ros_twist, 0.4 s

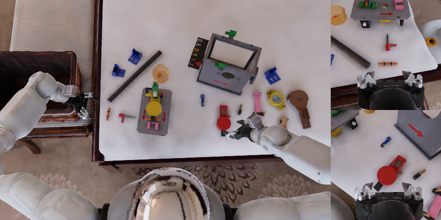R 370 -296 41, 37 31 -88, 59 -81 -3, 78. L 450 301 37, -6 -50 -86, -99 12 0, 76. Camera 51 11 1278, 31 -1 -95, 0 -100 1

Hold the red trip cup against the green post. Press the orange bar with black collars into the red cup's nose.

right_twist: {linear: {x: 0.027, y: 0.022, z: -0.035}, angular: {x: -0.01, y: -0.02, z: 0.00}}
right_gripper: {position: 0.079}
left_twist: {linear: {x: -0.004, y: -0.038, z: -0.031}, angular: {x: 0.00, y: 0.00, z: 0.00}}
left_gripper: {position: 0.076}
